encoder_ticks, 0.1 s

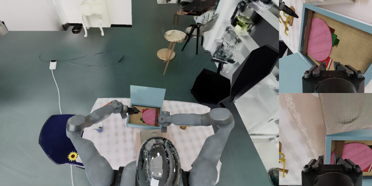R joints 35 59 -98 107 -28 -3 -55, 512 -135 92, 43 -3 -90, 10 100 1, 29. L joints -13 -46 79 -77 22 -26 14, 611 67 80, 30 -63 -71, -18 70 -69, 23. Camera -114 61 1258, 63 0 -78, 2 -100 1
2452,2721,934,3268,1731,2012,1425,29,1898,1525,2947,1169,2301,1757,2208,23

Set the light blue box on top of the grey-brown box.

2446,2724,932,3262,1730,2012,1427,30,1841,1491,2971,1181,2357,1754,2299,29
